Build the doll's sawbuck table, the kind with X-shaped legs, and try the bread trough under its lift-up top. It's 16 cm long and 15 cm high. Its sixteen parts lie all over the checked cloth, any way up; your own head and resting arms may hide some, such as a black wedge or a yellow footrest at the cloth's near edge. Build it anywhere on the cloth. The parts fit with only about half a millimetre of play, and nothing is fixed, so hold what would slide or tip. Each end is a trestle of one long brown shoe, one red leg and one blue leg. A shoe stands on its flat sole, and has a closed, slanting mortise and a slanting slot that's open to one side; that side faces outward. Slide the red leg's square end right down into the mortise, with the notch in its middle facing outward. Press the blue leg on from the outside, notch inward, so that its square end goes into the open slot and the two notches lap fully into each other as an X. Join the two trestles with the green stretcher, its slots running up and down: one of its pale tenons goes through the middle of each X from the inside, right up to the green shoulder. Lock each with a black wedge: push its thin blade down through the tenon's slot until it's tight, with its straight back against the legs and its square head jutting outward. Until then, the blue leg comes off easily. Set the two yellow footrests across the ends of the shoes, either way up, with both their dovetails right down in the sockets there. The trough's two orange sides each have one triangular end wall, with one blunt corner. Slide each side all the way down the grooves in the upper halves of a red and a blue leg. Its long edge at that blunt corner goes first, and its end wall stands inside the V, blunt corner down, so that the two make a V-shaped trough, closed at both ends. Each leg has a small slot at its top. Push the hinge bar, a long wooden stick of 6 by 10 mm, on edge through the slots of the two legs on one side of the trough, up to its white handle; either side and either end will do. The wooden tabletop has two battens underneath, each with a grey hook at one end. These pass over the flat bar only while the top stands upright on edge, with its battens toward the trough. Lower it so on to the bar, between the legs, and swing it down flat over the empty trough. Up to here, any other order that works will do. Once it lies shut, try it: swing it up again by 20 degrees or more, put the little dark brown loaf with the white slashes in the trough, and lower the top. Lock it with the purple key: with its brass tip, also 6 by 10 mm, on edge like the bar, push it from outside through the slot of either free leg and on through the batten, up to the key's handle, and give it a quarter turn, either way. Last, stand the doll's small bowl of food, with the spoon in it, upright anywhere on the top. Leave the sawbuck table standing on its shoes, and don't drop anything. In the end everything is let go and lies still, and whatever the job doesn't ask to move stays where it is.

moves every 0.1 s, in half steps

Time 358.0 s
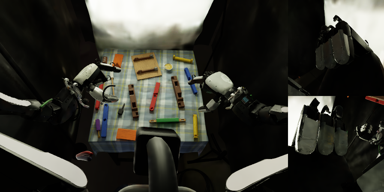C560 R560665350415551488531530410097 L478645347600506500501482598095

R500472500500500500460 L500472500500500500460
R504442502500502500460 L499446499500500500460
R508438503509492489460 L487446504508508512460
R517448506516484476466 L474466508515514522468
R521462508518482472478 L470486509518518527480
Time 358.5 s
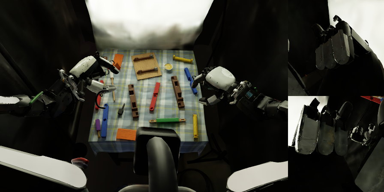C560 R560658348421559482542530414043 L477636347599514493510477597042

R522466509518482472490 L471494510517518530491
R521472508516480474500 L476500509517520530500
R521474508518480475500 L479502506519520529500
R521476508519482474500 L479504506519520529500
R521476508519482474500 L481504506519520529500
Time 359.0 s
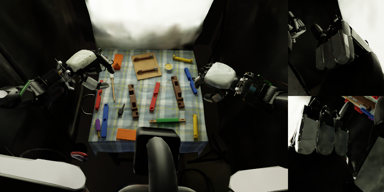C560 R563654347442578477566528430037 L472636348590539480534467588038

R517478503516482476500 L480504508519520529500
R513478502516480476500 L480504508518520527500
R513478502518480475500 L480504508516520529500
R514476503519480477500 L481506506517520530500
R514478503518480478500 L483506508520520530500
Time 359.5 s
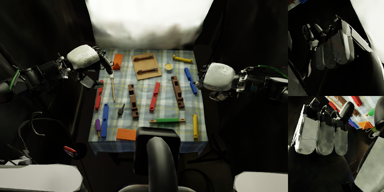C560 R566651346467592478584518449037 L469637349573562472557466575038

R516478502518482478500 L486508505519520529500
R516478502518480478500 L486508508519520529500
R514476500518480478500 L486508508519520529500
R511476500516480479500 L483506508522522529500
R509476497516482482500 L486506508522522529500
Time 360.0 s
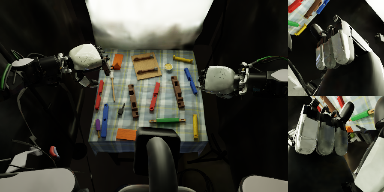C560 R570649345493599486595502467037 L465638350551582472577472558038

R504480499513488491500 L486506508519522529500
R504484499509492495500 L487506507520522528500
R504492496 L486506508522524529500
R501494499 L487506507518522527500
L490506507519524529500
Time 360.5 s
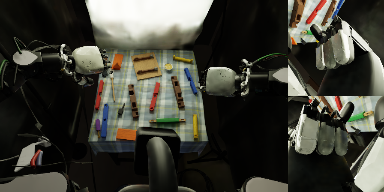C560 R571647345498600491596499473037 L461640351525595479591485539038

L491506503519524529500
L491506503516522523500
L491504503514518520500
L496504501508514514500
L497502503507510510500
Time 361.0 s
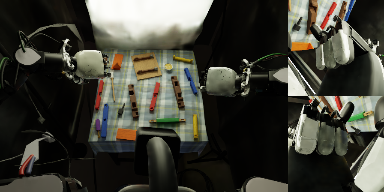C560 R571646345498600491596499473037 L458641352506599488597498525038

L497504500505508509500
L499502501504506504500
hold
hold
hold
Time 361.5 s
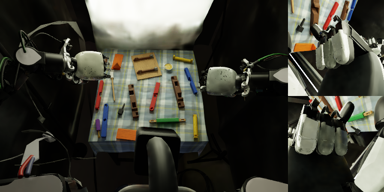C560 R571646345498600491596499473037 L457641352503600491598500522038

hold
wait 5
L497482506
L494464511500498500500
L492484515508500500500
L492514515513502502500
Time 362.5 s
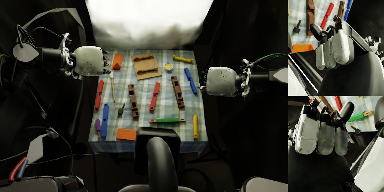C560 R571646345498600491596499473037 L458637354503600495598498520038

L489532505506502503500
L486530508507500502500
L491530511508500500500
L493532510506500500500
L496530504506500500500
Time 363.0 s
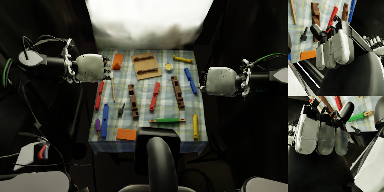C560 R571646345498600491596499473037 L457644356501600503599499516038

L497526503506500500500
L497526503506500500500
L493526507508502500500
L493528504506502500500
L496528501506500500500
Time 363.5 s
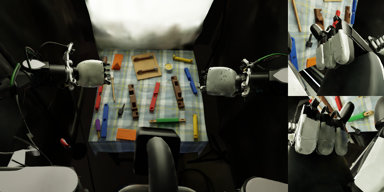C560 R571646345498600491596499473037 L456650359500599514599498512038

L496530504508502500500
L497534503510504499500
L497538503511504500500
L497538503510504502500
L497538506511504500500
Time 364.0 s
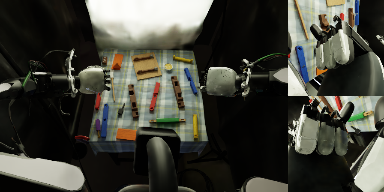C560 R571646345498600491596499473037 L455657361499596528600499507038

L497538506513504499500
L497540506510504499500
L498540504511506500500
L498544510514506500500
L497548508514506500500
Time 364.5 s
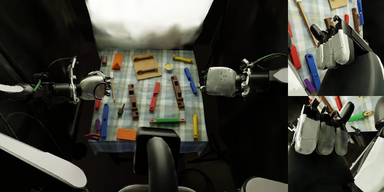C560 R571646345498600491596499473037 L454664363500591541600499502038

L498546507511504500500
L498538504507504499500
L500526503504502499500
L498520504503502500500
L500516506503502500500
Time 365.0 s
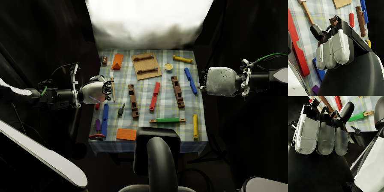C560 R571646345498600491596499473037 L454672365501588547600499498038

L498516507504502502500
L498516507
L497518506503500500500
L497516506
L499512501
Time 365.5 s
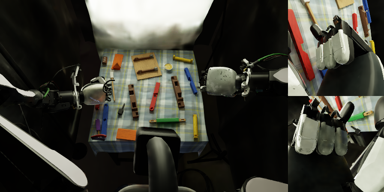C560 R571646345498600491596499473037 L454676366502587550600500497038

L500504500
hold
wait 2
L500512508
L500522514
L502524514
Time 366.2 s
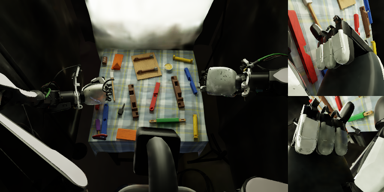C560 R571646345498600491596499473037 L453678368502586550600500497037

L504522510
L503518509
L503516509
L501514507
L501514507
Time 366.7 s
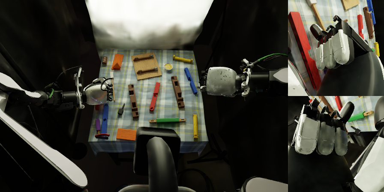C560 R571646345498600491596499473037 L454682370502586550600500498037

L501514507
L503510506
L503506503
hold
hold
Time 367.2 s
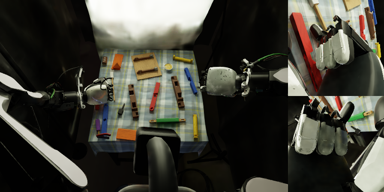C560 R571646345498600491596499473037 L454683371502586550600500497037

hold
L501500499500502500464
L501500499500502500464
L500502500500500500479
L499500501500500500490
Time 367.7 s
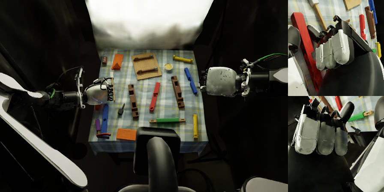C560 R571646345498600491596499473037 L454684371502586550600500497013

L500500500500500500490
L500500500500500500490
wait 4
R496480498500500500509 L504478499
R493458498500500500509 L510458499
R477466499508494503505 L535456500494498500490
R466488496515490505505 L558466500489498500490
R472512482508490500505 L567474498486498500490
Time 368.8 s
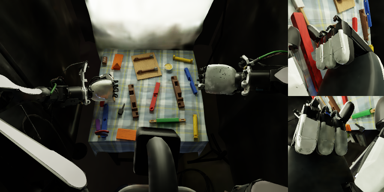C560 R567641344497600495597502477038 L462678371501590544600499499013

R481522477503492497505 L568482497486498500490
R481522480504494496500 L571486497484498501490
R479522478504492496500 L574488497483498499490
R486516483 L550490497492500500490
R484520482504492499500 L542492499492500500490
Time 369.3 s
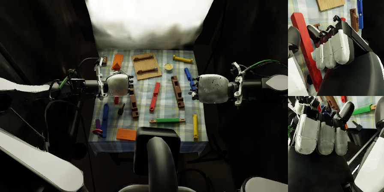C560 R561645340498600501599502484038 L477675370502595531600498501013

R475524485510488499500 L547496497484500501490
R474538472506486497500 L558492500486500500490
R474540469506484497500 L562490499487500498490
R474542469504486496500 L559494499486498500490
R473544474504486496500 L555492503486498500490
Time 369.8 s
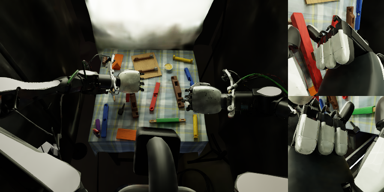C560 R555650337497599513600503497038 L489674369502599515600498505013

R471544478506486497500 L556492505486500500490
R471544478506484497500 L556492505486500500490
R472560491509482497500 L551494504489500500490
R473572506511480498500 L545494504492500500490
R476578509506482497500 L538496503492500500490
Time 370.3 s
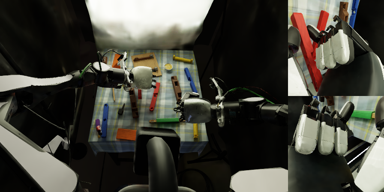C560 R549661337497597525599500512038 L501673368503600501600497507013

R485572525501490499500 L537496504492500500490
R490568539 L538496503492500500490
R496562548 L538496503492500500490
R496552542 L545496501489500500490
R496544534 L552496500486498500490
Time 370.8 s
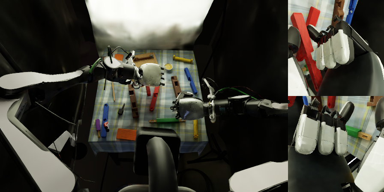C560 R548674346496597526599500514038 L510673368503599489599498510013

R495528518 L559494502486500500490
R497516506 L562494502484500498490
R497506500 L569494501484500498490
R500504500 L575494501482498498490
L579494500482498498490
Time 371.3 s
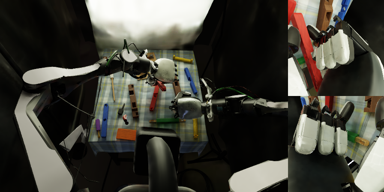C560 R547676347496597525599500515038 L525672368505596472599499514013

L576494500484500498490
L568496499487502498490
L557496499489500500490
L544498500492500500490
L534498501494500500490
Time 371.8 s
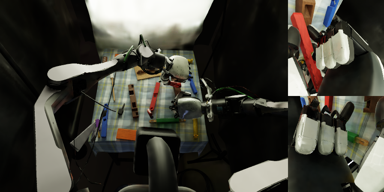C560 R547677347496597525599500515038 L538671367506592462599499514013

L520498501
L517498501
L517500501497500500490
L518500502
L518498502497500500490
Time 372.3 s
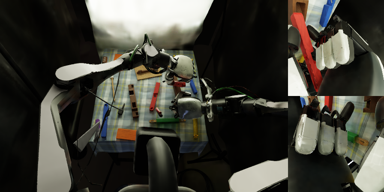C560 R547677347496597525599500515039 L542671368506591460599500515013

L517498501
L517498501497500500490
L511500500
L507498502
hold
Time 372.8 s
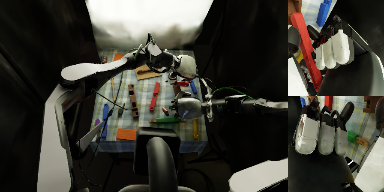C560 R547677347496597525599500515039 L545671367506591458599500515013

hold
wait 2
R500512506
R500522508
R498524507
R496520504
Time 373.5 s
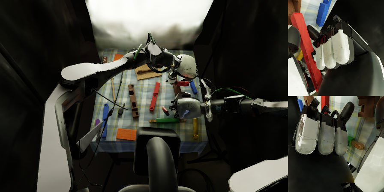C560 R548680349497597525599500514039 L545671368506591458599500515013

R496518504
R496516504
R497512503
R497512503
R497514506
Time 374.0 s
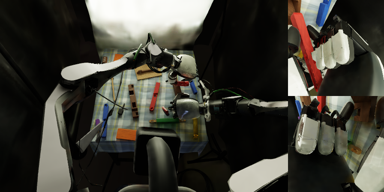C560 R547683350496597525599500515039 L545671368506591458599500515013

R497510503
R497504500
hold
hold
hold
hold
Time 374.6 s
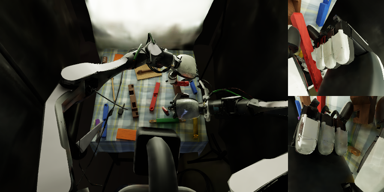C560 R547683350496597526599500515039 L545671368506591458599500515013

R499504499500502500460
R499504499500500500460
R499504499500500500475
R499500499500500500478
R499502499500500500478
R499502499500500500478
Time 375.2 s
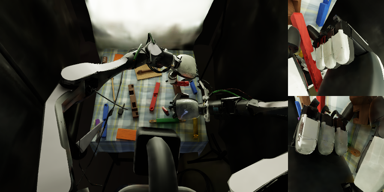C560 R547684350496596526599501514026 L545671368506591458599500515013

hold
hold
L502502496
L505502490499500501490
L502502490
L502502496
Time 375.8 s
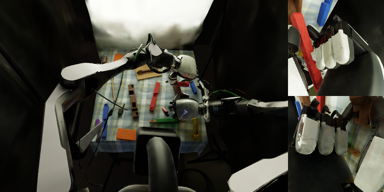C560 R547684350496596526599501514026 L545671367506590458599501515013

hold
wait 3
L499506501
L497510508501500501490
L497512508
L497512508
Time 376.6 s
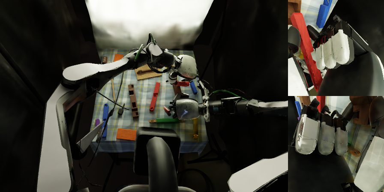C560 R547684350496596526599501514026 L545672368505591459599501515013

L497514503
L499514501
L500514503
L498516504
L498512507
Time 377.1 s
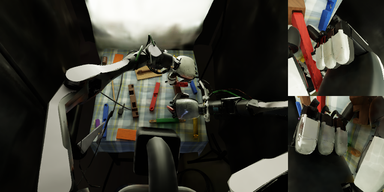C560 R547684351495596526599501514026 L545675369505591459599501515013

L498510510
L500506506
hold
hold
hold
L498506504
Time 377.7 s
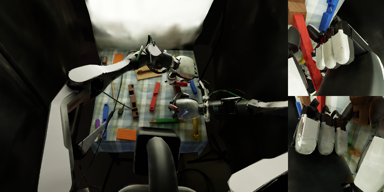C560 R547684351495596526599501514026 L544676370505591459599501515013

L498510507
L498512507
L500512508
L500508506
L500504503
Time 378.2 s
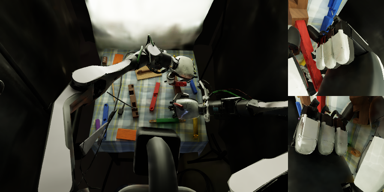C560 R547684351495596526599501514026 L544678372505591458599501514013

hold
hold
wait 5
L500502500501500501521
L500502500500500500521
L500502500500500500515
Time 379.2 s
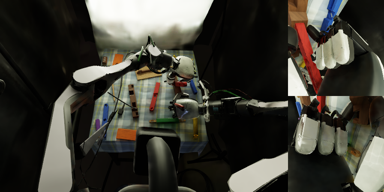C560 R547684351495596526599501514026 L545678372505591459599501515020

L499500496497500500511
L497498497499500499508
L497496497499500499506
L496496498497500500506
L496496498497502500505
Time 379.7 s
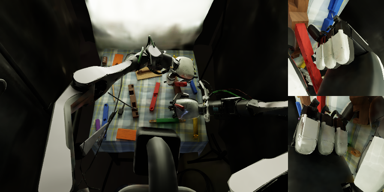C560 R547684351495596526599501514026 L545679372505591459599501515024

L497494497499502499505
L496494498499500499505
L497494500497500500505
L497496497497500500505
L497496497500500500505
